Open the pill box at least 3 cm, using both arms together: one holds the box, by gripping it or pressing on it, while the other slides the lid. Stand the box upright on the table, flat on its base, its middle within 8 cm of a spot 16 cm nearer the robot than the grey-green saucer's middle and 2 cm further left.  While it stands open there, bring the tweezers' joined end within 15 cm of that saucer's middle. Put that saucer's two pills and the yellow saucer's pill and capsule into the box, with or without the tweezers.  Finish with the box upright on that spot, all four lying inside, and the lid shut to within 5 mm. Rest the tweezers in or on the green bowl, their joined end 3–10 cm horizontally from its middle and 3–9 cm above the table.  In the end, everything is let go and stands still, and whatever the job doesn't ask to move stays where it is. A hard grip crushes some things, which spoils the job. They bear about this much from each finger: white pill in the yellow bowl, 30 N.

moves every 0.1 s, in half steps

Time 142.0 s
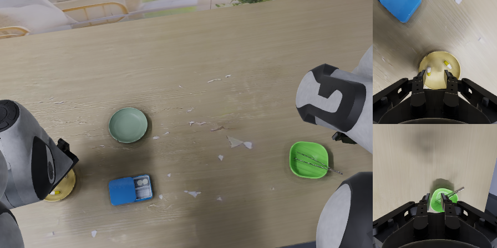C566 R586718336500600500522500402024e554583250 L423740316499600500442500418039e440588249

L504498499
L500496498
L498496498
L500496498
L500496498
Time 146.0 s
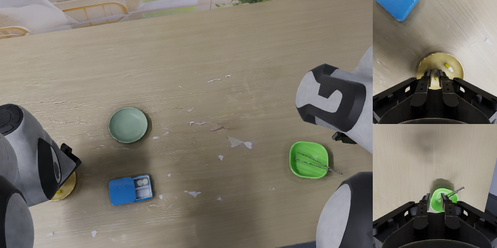C566 R586718336500600500522500402024e554583250 L423745316501600500442500418016e441590254

hold
L500498500500500500495
L500500500500500500495
hold
hold
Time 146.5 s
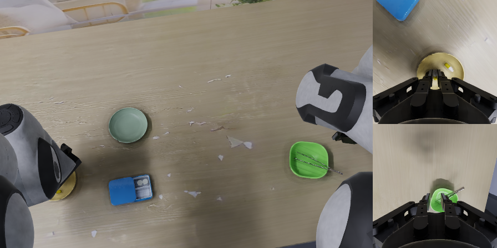C566 R586718336500600500522500402024e554583250 L423745316501600500442500418011e441590254

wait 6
L500464500
L500430500
L500430498
L501440494
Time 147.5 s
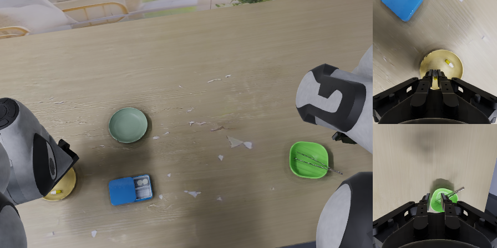C566 R586718336500600500522500402024e554583250 L423741317501600500442500419011e440589251

L504460489
L506478483
L507490479
L506492483
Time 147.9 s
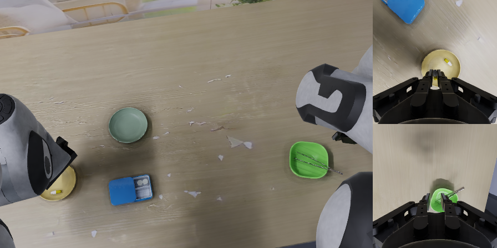C566 R586718336500600500522500402024e554583250 L423737317501600500442501419011e440587246

L502494490
L501494496
L498496500
hold
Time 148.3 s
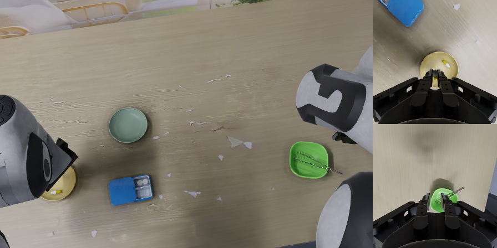C566 R586718336500600500522500402024e554583250 L424736316501600500442500418011e440586244

hold
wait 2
L528494496500486502500
L557486492500470502500
L555486491500474500500
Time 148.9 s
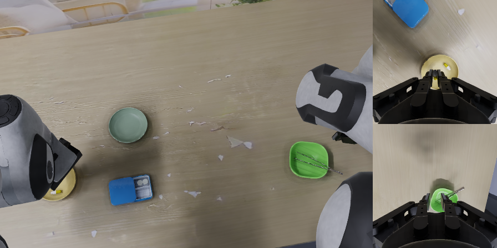C566 R586718336500600500522500402024e554583250 L425736316500600499447499415011e440586243

L572488489502470498500
L579492484502464498500
L563496485502470500500
L573498485502466500500
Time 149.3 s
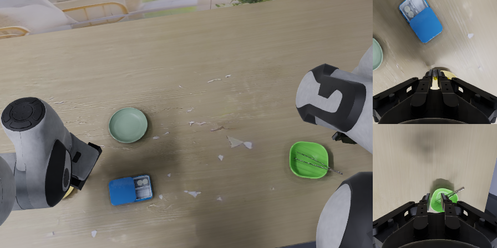C566 R586718336500600500522500402024e554583250 L437735313500600499463499407011e442585240

L579498486502460500500
L564498489502468500500
L572498489502466498500
L578498488502462498500
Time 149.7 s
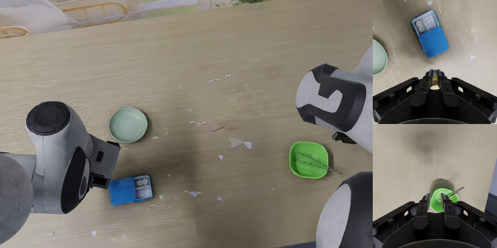C566 R586718336500600500522500402024e554583250 L447735311500600499480499402011e444585238

L561498491502468498500
L572498489502466498500
L581498487502460498500
L566498490502468498500
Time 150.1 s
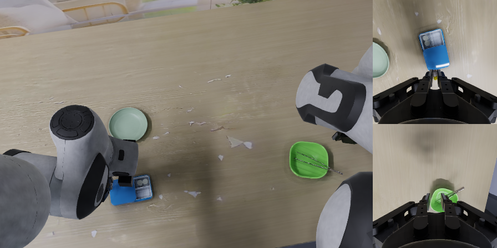C566 R586718336500600500522500402024e554583250 L455734310499600499496499400011e446584237

L574498487502464498500
L576500488502462498500
L566500490502466498500
L563510491502476498500
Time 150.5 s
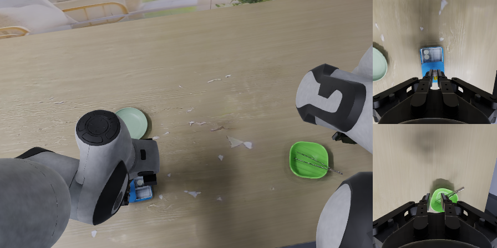C566 R586718336500600500522500402024e554583250 L467734307499600499515499401011e448584237

L555516493502484498500
L548522496502490498500
L543528499502492498500
L538530502503494497500
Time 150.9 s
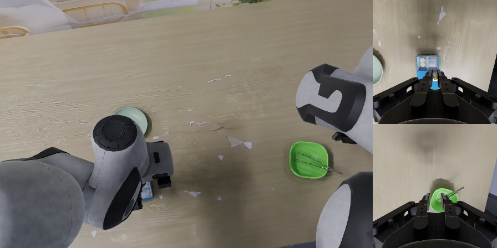C566 R586718336500600500522500402024e554583250 L473735305499600498520499402011e450584237

L534528505
L525528509
L520530510
L518532512
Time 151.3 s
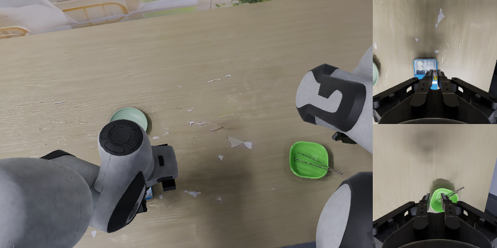C566 R586718336500600500522500402024e554583250 L474738304499600499521499402011e451585240

L516532514
L516532514
L516526514
L516520514
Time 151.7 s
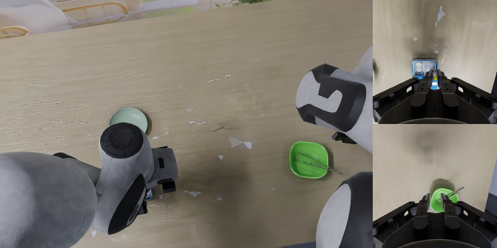C566 R586718336500600500522500402024e554583250 L474740304499600498521499402011e452586242

L517516516
L517514516
L517512516
L516512514
